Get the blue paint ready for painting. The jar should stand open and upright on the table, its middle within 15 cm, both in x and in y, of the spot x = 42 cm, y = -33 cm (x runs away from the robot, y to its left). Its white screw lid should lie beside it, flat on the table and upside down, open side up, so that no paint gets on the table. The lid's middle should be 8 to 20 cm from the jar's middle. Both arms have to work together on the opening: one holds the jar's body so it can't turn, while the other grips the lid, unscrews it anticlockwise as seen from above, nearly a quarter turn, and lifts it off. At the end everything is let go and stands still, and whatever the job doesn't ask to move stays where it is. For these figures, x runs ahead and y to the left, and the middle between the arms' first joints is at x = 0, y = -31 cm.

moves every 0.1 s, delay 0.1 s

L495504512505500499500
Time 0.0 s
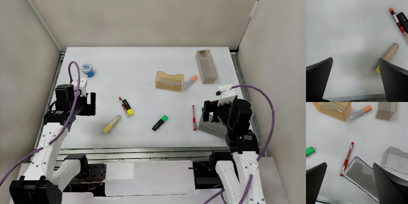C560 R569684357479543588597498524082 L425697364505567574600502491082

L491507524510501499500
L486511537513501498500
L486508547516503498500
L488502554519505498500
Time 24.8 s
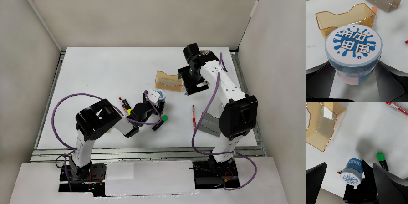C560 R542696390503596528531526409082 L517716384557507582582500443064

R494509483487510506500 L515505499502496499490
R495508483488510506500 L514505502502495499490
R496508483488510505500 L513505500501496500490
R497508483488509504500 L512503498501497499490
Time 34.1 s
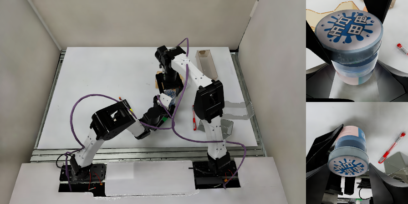C560 R525707383499600500598501521066 L527720385553506584584501446064

R501499495
R501500496
R501500496
R500500496
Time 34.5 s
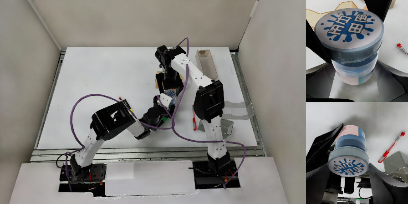C560 R526707383499600500598501521066 L527720385554506584584501446064

R500500497
R500500498
hold
hold
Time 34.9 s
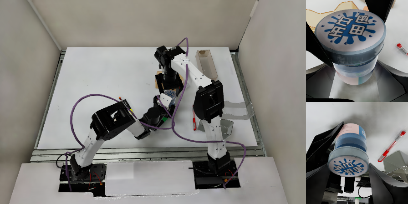C560 R525707382499600499598501522066 L527720385554506584584501446064

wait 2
R506498505
R511497511
R518493518505497504490
R524491523511494509490
R530486522516492513490 L497500505500508500490
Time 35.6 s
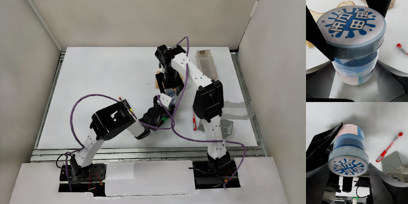C560 R529707384500600499597501525066 L527720385554506584584501446064

R529476521521490517490 L494500510501517500490
R519467519527488520490 L489500519501524499490
R511465516529487522490 L482503526502528500490
R503472512528486521490 L481513523501530501490
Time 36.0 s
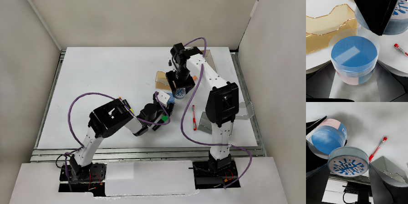C560 R538704385489599510594508532066 L526719389563505577577499437064

R498477513526487520490 L488520513501531502490
R495483515522490517490 L498523501501528502490
R493487517521491516490 L503530495500525502490
R493488517520491516490 L504536491499522503490
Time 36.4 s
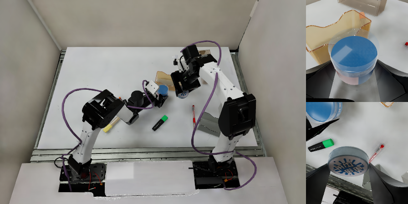C560 R540700384471592525588515544066 L520719398579503561561499421064

R493488515520492515490 L502536493499518503490
R494485515518494513490 L498531496499513502490
R493483515518494513490 L495527499500508502490
R493484515518493514490 L495526498500505502490
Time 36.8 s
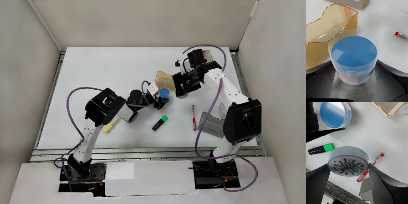C560 R540701385463587531585518550066 L522724397587504550550499413064

R495486513518493514490 L495527499500503502490
R495485512518494513490 L494528499499502502490
R494483513521492515490 L494529500498502502490
R493481513524490518490 L493528500498501502490
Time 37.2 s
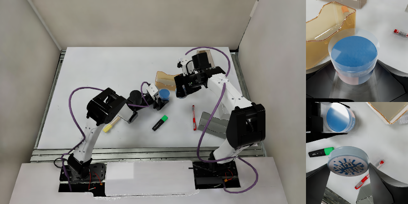C560 R539701385453580537580520557066 L522726396588503547547500412064

R494481513527488520490 L493525501
R493479514529487521490 L493523501
R491476515531486522490 L493522501
R490474515532485522490 L493522501498500502490
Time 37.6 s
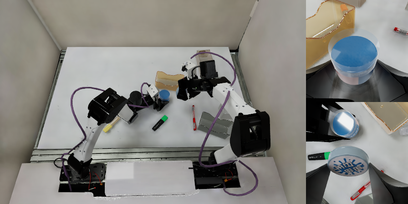C560 R540703385441568543573523564066 L523727396588502547547500412064

R490473514533485522490 L492522501498500503490
R491472513533485522490 L492523501498500503490
R491470511534484521490 L493521500498500503490
R492468510534484521490 L495514500
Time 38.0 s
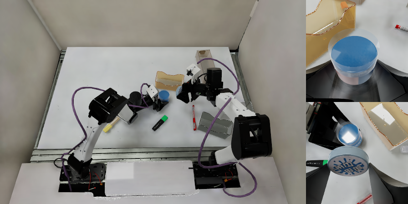C560 R539703386425545548561522576066 L521731396588504547547499412064

R493468508534484521490 L498505499
R494471506532484521490
R495476503528486518490
R496474501526487516490
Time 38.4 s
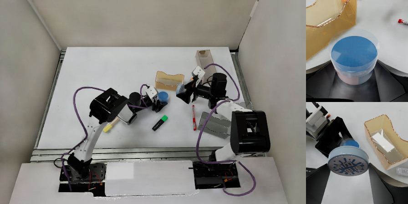C560 R537702389415522548551515585066 L521732396588504547547500412064

R497472499522490511490
R499473497517493507490
R500478495512496504490
R501484495508497503490
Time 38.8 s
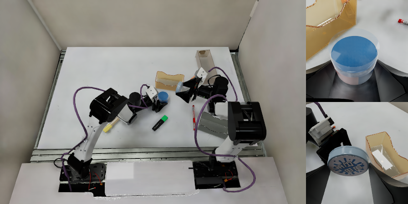C560 R536698390410506543543506590066 L521732396588504547547500412064

R502489495506498502490
R503492495504498502490
R503494496503499501490
R502495498
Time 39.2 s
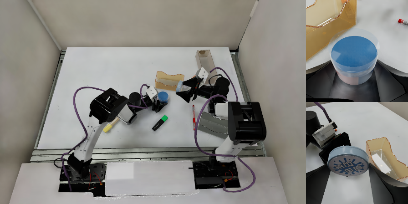C560 R536696389409503541542504591066 L521732396588504547547500412064

R501496499
R500497500
hold
hold
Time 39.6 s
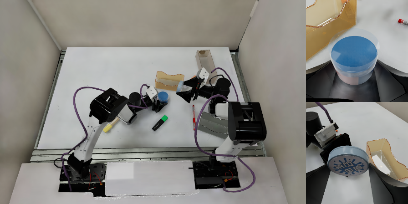C560 R536695389409502541541503591066 L521732396588504547547500412064

hold
L500501500499500500518
L500501500499500500518
L500501500499500500517
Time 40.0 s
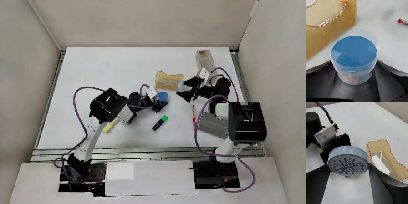C560 R536695389409502541541502591066 L521731396588504547547500412078

L500503500
L499504499
L499504499
L499504499
L489494494
L478483488
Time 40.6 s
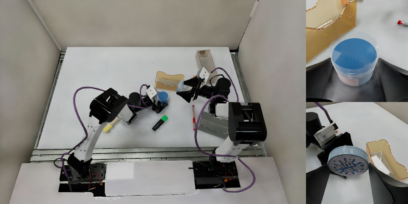C560 R536694389409502541541502591066 L521731396588503547547501412080

L474472486491501498500
L477462489484502495500
L485454493479503492500
L488455491474504490500
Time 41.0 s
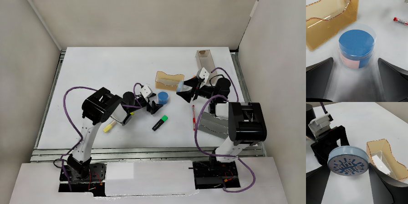C560 R536695389409502541541503591066 L512724393588507546547491412080

L490460487470505491500
L490465485468505491500
L493467485467505492500
L496465485466505492500
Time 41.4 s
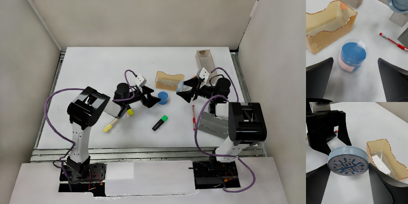C560 R536695389409502541541503591066 L509713392590509542543465416080

L503464486466505492500
L509460489467505491500
L518460490468504491500
L524464489468504491500
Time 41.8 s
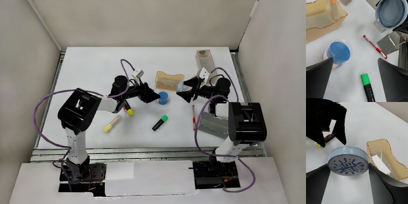C560 R536695389409502541541503591066 L510704390592513536536439429080

L528472488470504491500
L530477487473504492500
L530482486477504493500
L522488489483503495500
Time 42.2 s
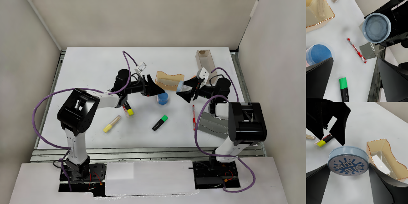C560 R536695389409502541541503591066 L515699389594514532531423444080

L518494492484502496500
L516498493484502497500
L517498494484502497500
L518497493486503496500
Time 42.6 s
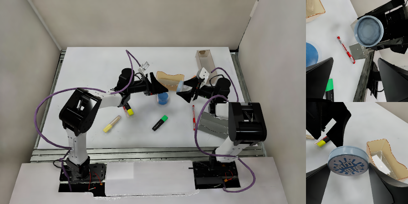C560 R536695389409502541541503591066 L519697387594514529527415455080

L517496493488503496500
L516496493485503495500
L516495494481504494500
L515492494483504494500
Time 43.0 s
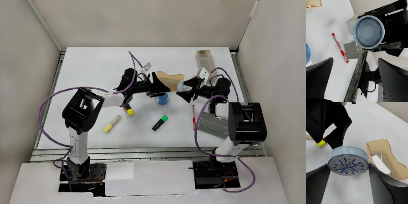C560 R536695389409502541541503591066 L522698386595515527524409467080

L513492494480504493500
L510492494477504492500
L509492494474505491500
L508492496473505490500
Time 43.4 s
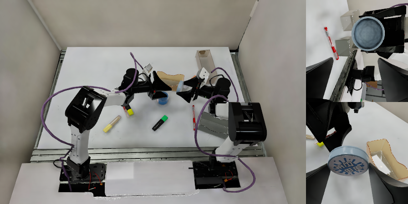C560 R536695389409502541541503591066 L524699385596515522518403486080

L506490497476505490500
L505488498479504490500
L505487498486503492500
L504486500493502494500
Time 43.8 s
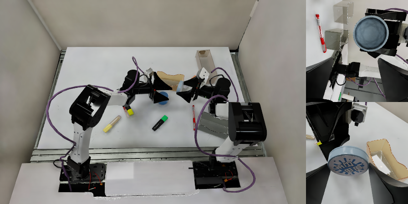C560 R536695389409502541541503591066 L525700384598513516511401510080

L504487501498501496500
L503489501
L503491502
L503491502
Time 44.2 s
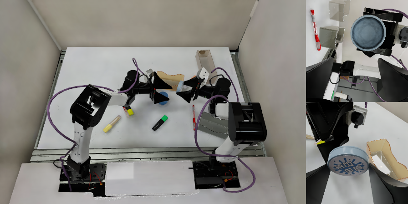C560 R536695389409502541541503591066 L525698383598511515509402515080

L503492501
L502495501
hold
hold
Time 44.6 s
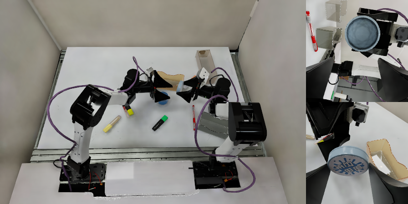C560 R536695389409502541541503591066 L526696384598509515507401514080

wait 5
L507500498501501499500
L515499496502502498500
L522497498504503497500
L527496498505503497500
L522496498505502497500
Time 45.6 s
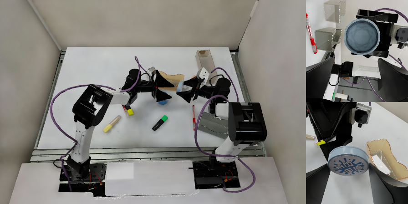C560 R536695389409502541541503591066 L529696385599507513506401511080

L517496503504501497500
L512498509504500498500
L511498513504500498500
L510499510503500498500
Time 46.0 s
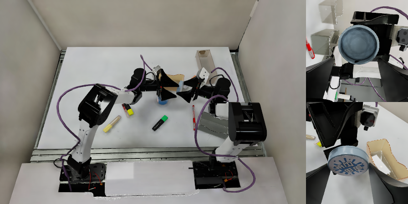C560 R536695389409502541541503591066 L535695386599504511503400506080

L507500507
L506500506502501499500
L506500506
L505499506502501499500
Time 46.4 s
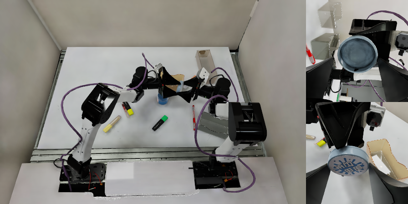C560 R536695389409502541541503591066 L537695389599502510502400505080

L504500505
L503501504501501499500
L502501503
L501502501
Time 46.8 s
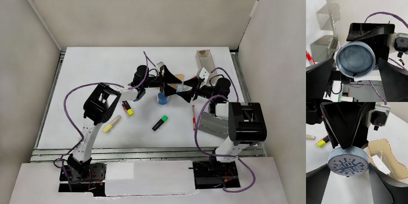C560 R536695389409502541541503591066 L538695391600500509500400503080

L500501500
hold
hold
L500499500500499500460
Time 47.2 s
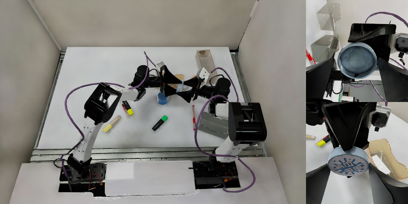C560 R536695389409502541541503591066 L538695391600501509500400503080

L500499500500499500460
L499500500500499500460
L499502500500499501460
L499502500500499501460
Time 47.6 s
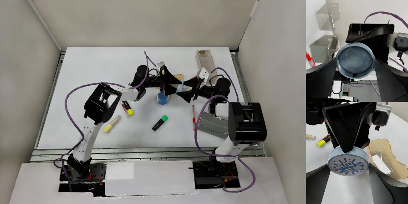C560 R536695389409503541541503591066 L538695391600500509500400502067

L500502500500499501460
hold
hold
hold
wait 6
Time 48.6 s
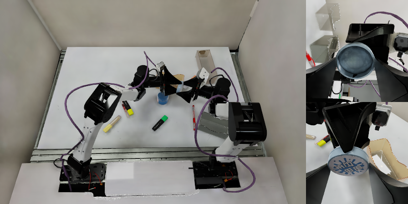C560 R536695389409503541541503591066 L538695391600500509500400502067

hold
hold
R500499501501500500517
R500499501501500500517
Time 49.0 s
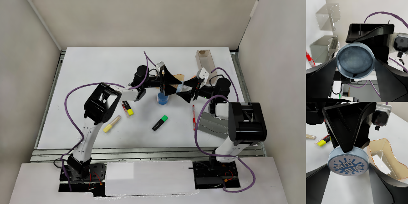C560 R536695389409503541541503591066 L538695391600500509500400502067

R500499501501501500516
L500496501
R500502500 L501491501
R501503500 L501490501501501497490
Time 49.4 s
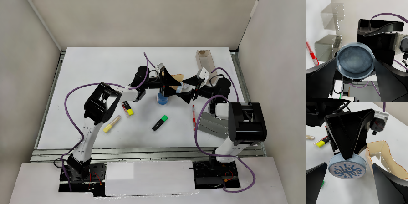C560 R536694389409501541541501591081 L538698390600503509503400504067

R501503500 L501490501501501497490
R509502495 L494490504501501497490
R517501491 L488490507501501497490
R525497486 L478492510504501505490
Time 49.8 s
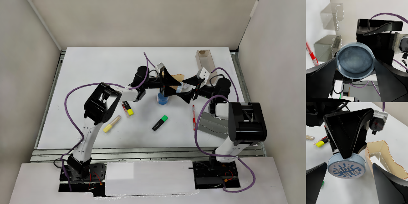C560 R537694389409501542542501591081 L538697390600503510502400503067

R529494481 L467494513507501512490
R526491480498497500500 L459494513510502519490
R521493478497495500500 L457490510513503522490
R513498480495494501500 L458492506514504524490
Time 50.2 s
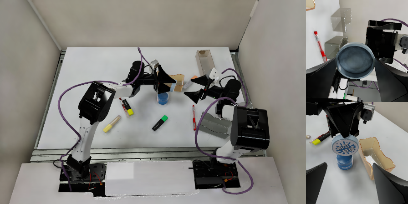C560 R547690388411500546546498589081 L529697396598513513513401499067

R508501482494495501500 L458500502512505526490
R502503486494495501500 L457511499510505528490
R499504488494496501500 L454517499508504529490
R499505490495496501500 L452520500508503529490
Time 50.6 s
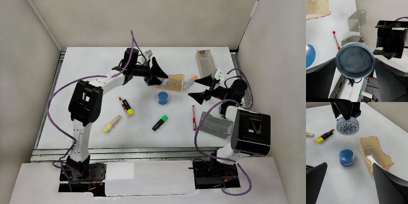C560 R550688385410501544544498590081 L518694400594531515534407485067

R499506492496497501500 L452518499509503529490
R499505493496497501500 L453518499510503528490
R499505494496498501500 L454519499510503528490
R499505494497498501500 L457524499510502528490
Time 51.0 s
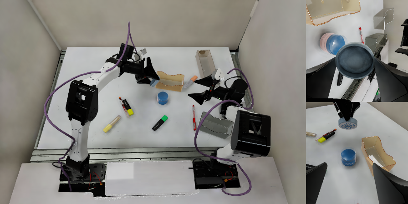C560 R550688384410501543543499590081 L506700403583553518556420477067

R500505495497499501500 L459526500511502528490
R500503497 L464529500512502527490
L468531501512502527490
L473535499512502527490
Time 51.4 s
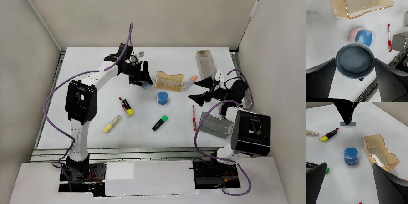C560 R550689383409502542542501591081 L494709405565572524575442468066

L477539498511501527490
L483541496511502527490
L491537497512502525490
L495525501511502519490
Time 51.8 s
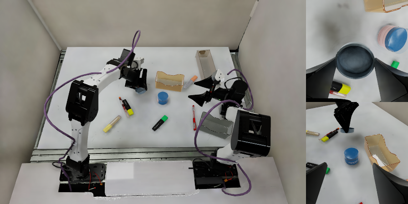C560 R550689383409502542542502591081 L488721404546584530587466463066

L495523502510501518490
L494521504509501516490
L494523502508501516490
L496522499505501513490
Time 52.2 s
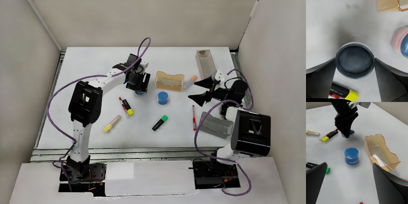C560 R550689383409502542542502591081 L487725405533586539590483460066

L497522497504501512490
L497523497503500511490
L496525496502500511490
L497526496501500510490
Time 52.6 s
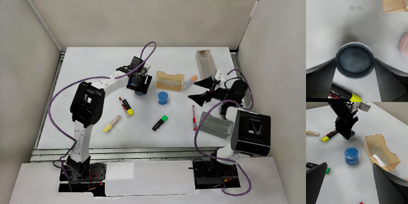C560 R550689383409502542542502591081 L487727406527586543591492459066

L497524495500501508490
L497525494498501507490
L497525494497501505490
L498523494497501504490
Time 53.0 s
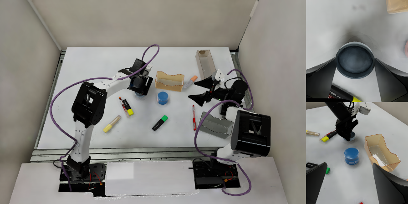C560 R550689383409502542542502591081 L487729406523586546591498459066

L499521493497501504490
L499519493497501503490
L499517493497501503490
L499518492497501503490
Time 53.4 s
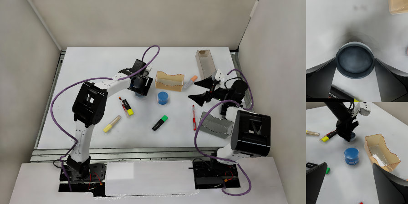C560 R550689383409502542542502591081 L487730406522586546591498459066

L499518492496501503490
L499516492497501503490
L499511495498501502490
L499504497
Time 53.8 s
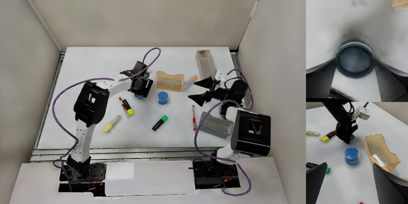C560 R550689383409502542542502591081 L487733405520587544591500459067

L499503497
L499503497
L499503497
L499503497
L498503497
L498503497
L498503497
L499502497
L498503497
L498502497
L498503497498500500516
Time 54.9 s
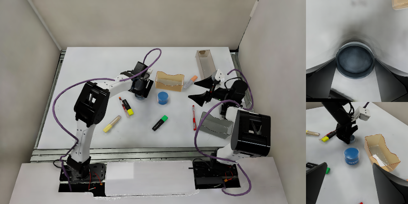C560 R550689383409502542542502591081 L487734405520587545591500458066

L498503497498500500516
L498502497498500500515
hold
hold
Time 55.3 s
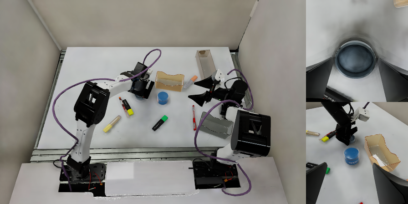C560 R550689383409502542542502591081 L487734405520587544591500458080

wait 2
L500487498
L500474497
L497451492
L496429490
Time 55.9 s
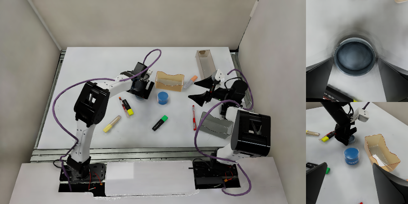C560 R550689383409501542542502591081 L486734403519589541591500458080

L496420490504500498500
L499428496507499497500
L498437495507499496500
L499459497505499498500
